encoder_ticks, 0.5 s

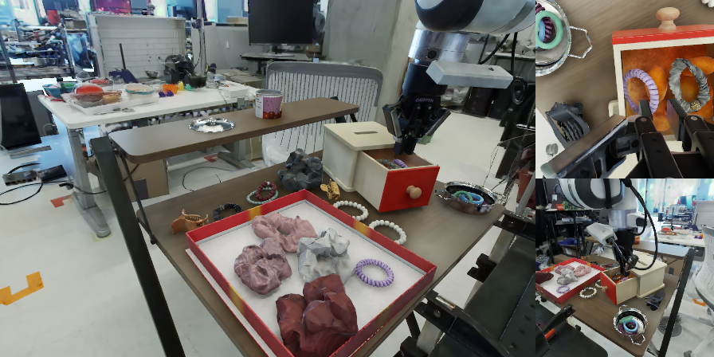R joints -15 31 -1 -119 6 154 4, 573 -160 112, 4 3 -100, 40 92 4, 22. Camera 278 428 336, 69 -55 -46, -61 -79 4
1882,2397,2031,689,2112,3797,2088,22

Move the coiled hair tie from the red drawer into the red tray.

1907,2428,2011,680,2137,3866,2185,22
